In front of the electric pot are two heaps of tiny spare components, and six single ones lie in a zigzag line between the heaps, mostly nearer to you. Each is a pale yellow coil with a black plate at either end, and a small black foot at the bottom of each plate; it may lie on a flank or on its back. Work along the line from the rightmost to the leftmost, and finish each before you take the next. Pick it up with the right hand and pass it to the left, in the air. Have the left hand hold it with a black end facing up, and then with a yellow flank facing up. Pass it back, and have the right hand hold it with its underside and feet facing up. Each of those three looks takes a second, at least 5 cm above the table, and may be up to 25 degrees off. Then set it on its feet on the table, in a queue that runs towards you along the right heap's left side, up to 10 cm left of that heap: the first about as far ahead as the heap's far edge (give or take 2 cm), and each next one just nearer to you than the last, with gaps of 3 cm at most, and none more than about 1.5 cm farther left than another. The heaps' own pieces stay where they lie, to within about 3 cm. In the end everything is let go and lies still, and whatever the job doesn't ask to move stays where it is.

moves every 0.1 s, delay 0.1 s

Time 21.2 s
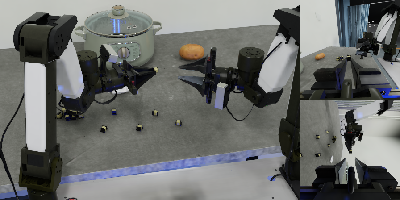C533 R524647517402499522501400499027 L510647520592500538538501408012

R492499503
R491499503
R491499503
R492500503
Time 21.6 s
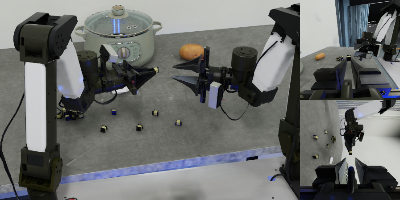C533 R520647518402499522501400499027 L510647520592500538538501408012

R493500503
R493499503
R493498503
R495499502
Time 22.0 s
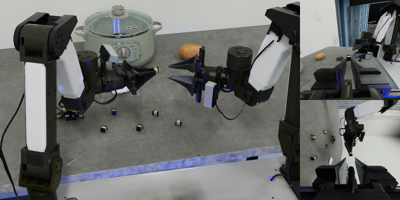C533 R518647518402499522501400500027 L510647520592500538538501408012

R498500501
hold
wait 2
R495499501
R491498501
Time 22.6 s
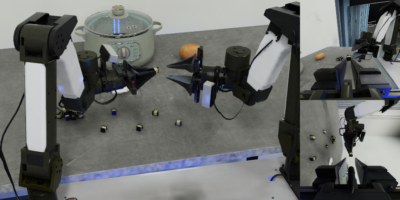C533 R516647519402499522501400499027 L510647520592500538538501408012

R493498501
R494500502
R494500502
R493500501
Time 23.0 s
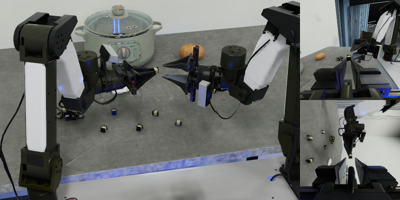C533 R514647519402499522501400499027 L510647520592500538538501408012

R495500501
R494500501
R493499502
R495500501
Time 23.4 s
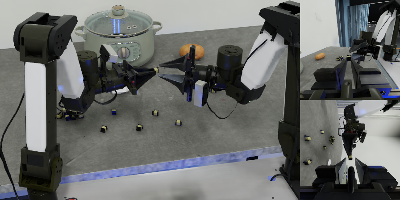C533 R511646519402499522501400499027 L510647520592500538538501408012

R498500501501500500473
R500500501501500500473
R500499501501500500487
R500499500501500500489
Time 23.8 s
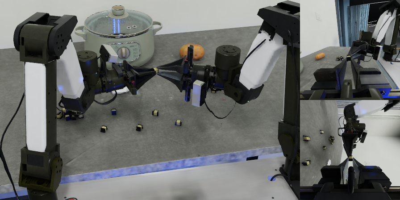C533 R511647519402499522501400499012 L510647520592500538538501408012

R500499500500500500489
R500499500500500500489
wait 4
L500499500500500500515
L500499500500500500515
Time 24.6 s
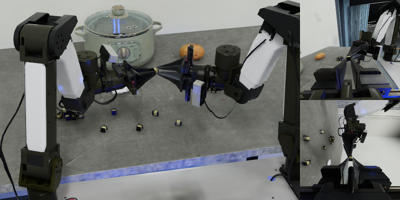C533 R511646519402499522501400499012 L510647520592500538538501408019

L500500500500500500512
hold
hold
hold
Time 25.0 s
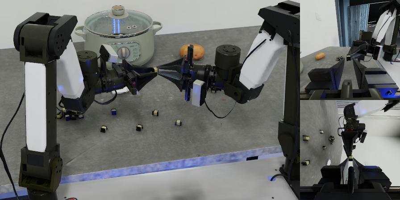C533 R511646519402499522501400499012 L510647519592500538538501408026

hold
L496500499
L492500497
L485500494
L481499492
R500495502509501500490 L480499491
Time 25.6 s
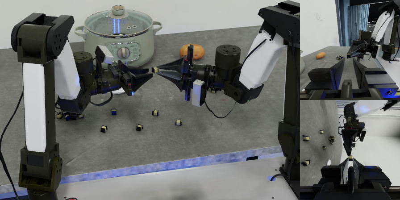C533 R511646519402499522501400499012 L505648518592500538538501408026

R501490503517501500490 L481499491
R501484505522502499490 L485499493
R501481505523503499490 L489499495
R502481506523503499490 L494499497
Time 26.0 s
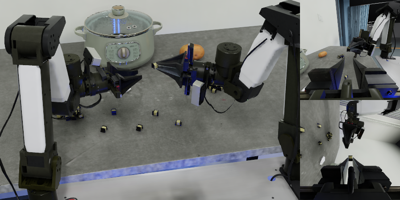C533 R511641520403494523500403476012 L499647515592500538538501408026

R502483507523504499490 L497499499
R502482507523504499490
R502482507523505499490
R502482506523505499490
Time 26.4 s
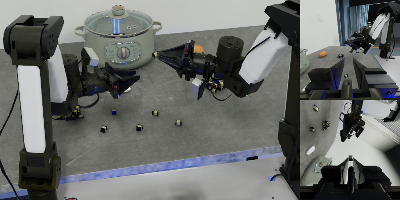C533 R511634522404488525498413451012 L498647515593499538538501407026

R502483506523506499490
R502484506523506499490
R502484506523506499490
R502485506523507498490
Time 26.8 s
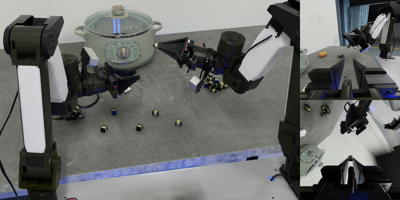C533 R512628524405482527492432427012 L498647515592499538538501408026

R502485506523507498490
R502486506523508498490
R502487505523508499490
R502487505523508499490
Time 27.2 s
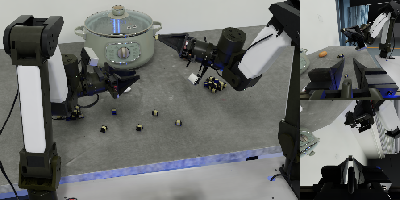C533 R512623526407476529484455412012 L498647515592499538538501408026

R501488504522507498490
R501492503515506499490
R501493503515506499490
R501492503518507499490
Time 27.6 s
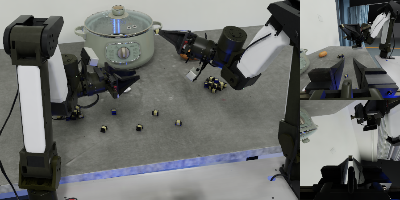C533 R513621527409472530478471407012 L498647515592499538538501408026

R501493502514506499490
R501493502515507499490
R501492503519508498490
R501494502514506499490
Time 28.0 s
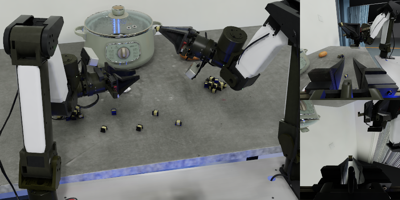C533 R513619528411468532470489405013 L498647515592499538538501408026

R501496501507503499490
R500498501503502500490
hold
hold
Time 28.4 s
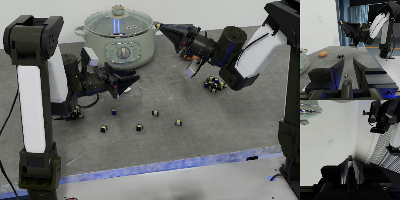C533 R513618528411467532468494405013 L498647515592499538538501408026

hold
hold
hold
hold
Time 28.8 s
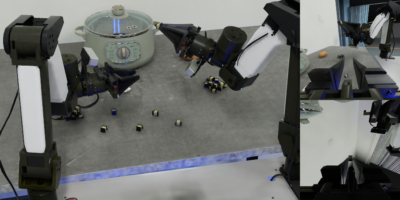C533 R513618528411467532467495406013 L498647515592499538538501408026

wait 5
R500500500479492507490
R500500500459484514490
R500500500446479519490
R500501499442477520490
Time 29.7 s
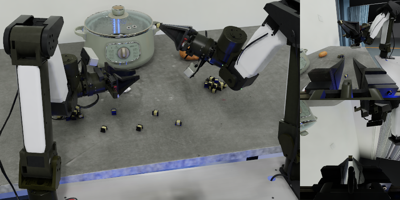C533 R513618528412466532489448416012 L498647515592499538538501408026

R500501499441477520490
R500501499441477520490
R500501499440477520490
R500502500440477520490
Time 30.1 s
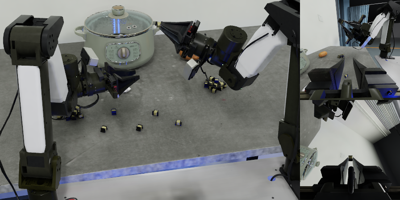C533 R513617528412465531526408472013 L498647515592499538538501408026

R500503500439477520490
R500504501439477520490
R503512507453488512490
R507520512466498503490
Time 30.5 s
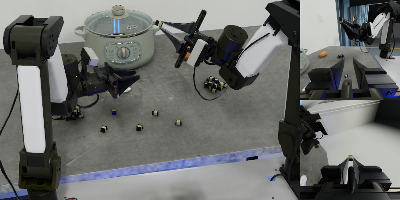C533 R513617528412466532544417533013 L498647515592499538538501408026

R510529518474504498490
R513534523476507497490
R509524516484505497490
R510523516485505498490
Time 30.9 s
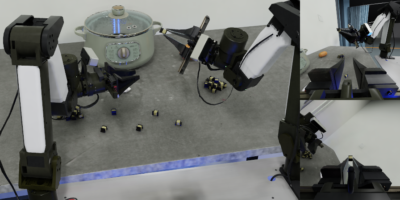C533 R517627534414479546545427551013 L498647515592499538538501408026

R513527519482506498490
R510522515486505499490
R510522514485505499490
R513526517483507499490
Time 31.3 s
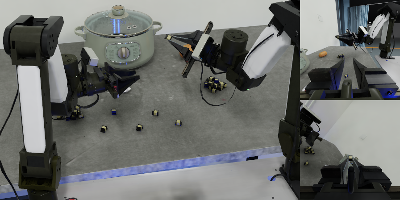C533 R521633540417488554548435559013 L498647515592499538538501408026

R515531521479510499490
R515531521479510500490
R515529521480511501490
R514527520480511501490
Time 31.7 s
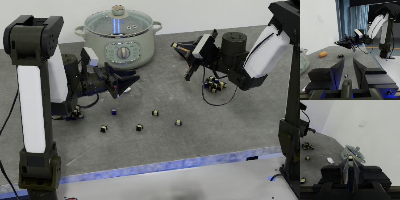C533 R526644548425503566556450566013 L498647515592499538538501408026

R513526519481512501490
R513527518481512501490
R513526517481513502490
R513525516482514503490
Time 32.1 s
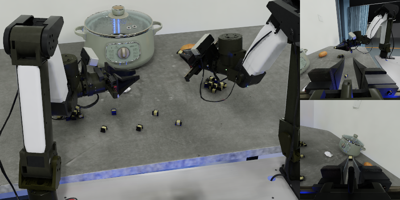C533 R531653555436518574567466566013 L498647515592499538538501408026

R512524515483514503490
R511524514483515503490
R509523513484515503490
R509523511484516503490
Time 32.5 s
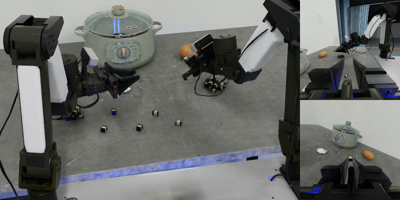C533 R535661561450532581580481557013 L498647515592499538538501408026

R508523510485516503490
R508522509486517503490
R507521508486517504490
R506520507487518504490
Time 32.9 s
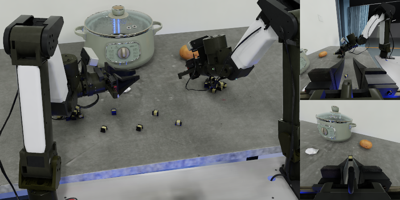C533 R538669565466545582591492542013 L498647515592499538538501408026

R505520506488518504490
R505519505488519503490
R505518504492513502490
R504517503496506501490
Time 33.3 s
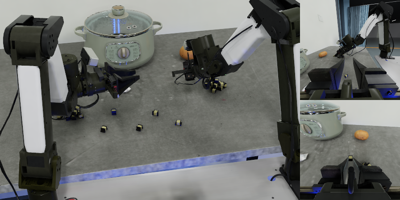C533 R539675567481555581597499523013 L498647515592499538538501408026

R502516503
R501511504
R500506504
R500505503
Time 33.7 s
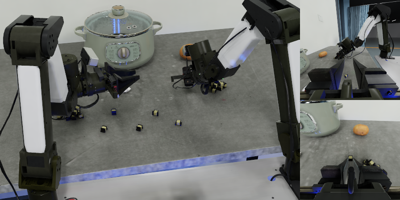C533 R539681568482556581598499522013 L498647515592499538538501408026

R500506502
R500507502
R500508502
R500508502
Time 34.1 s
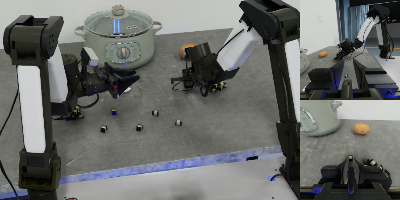C533 R539683569483556581598500521013 L498647515592499538538501408026

R499507502
R499504501
hold
hold
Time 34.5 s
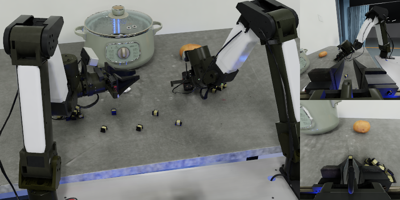C533 R539685569483556581598500521013 L498647515592499538538501408026

hold
hold
hold
hold
R501500500500500501516 L501500500493500501500
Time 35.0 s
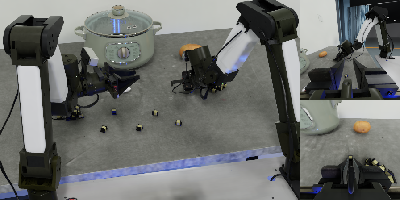C533 R539685569482556581598500522014 L498647515592500538538500408026

R500500500500500501516 L501499500487501501500
R501497497500500500511 L502501501483501501500
R501493494 L502502501481501501500
R502485491 L502502500481500501500
